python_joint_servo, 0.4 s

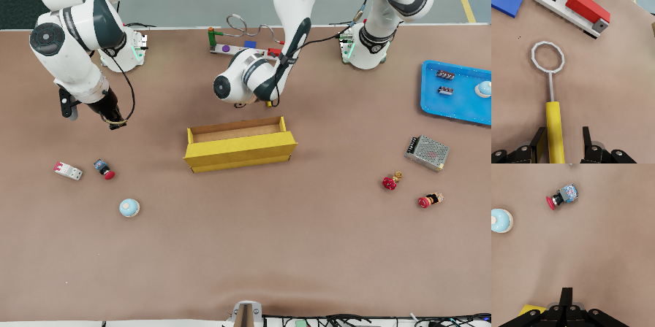R joints 13 -13 5 -138 2 125 88, 438 -374 242, 0 0 -100, -94 -33 0, 1. L joints -74 39 14 -102 -16 101 121, 196 104 28, -44 47 -76, 0 85 53, 45. Camera 875 20 1044, -35 -1 -94, 0 100 -1
right.servo_j([0.235, -0.229, 0.080, -2.400, 0.037, 2.187, 1.535])
right.gripper.move(0.001)
left.servo_j([-1.286, 0.684, 0.237, -1.784, -0.277, 1.760, 2.117])
left.gripper.move(0.045)

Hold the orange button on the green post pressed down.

right.gripper.move(0.000)
left.servo_j([-1.283, 0.651, 0.256, -1.709, -0.252, 1.650, 2.097])
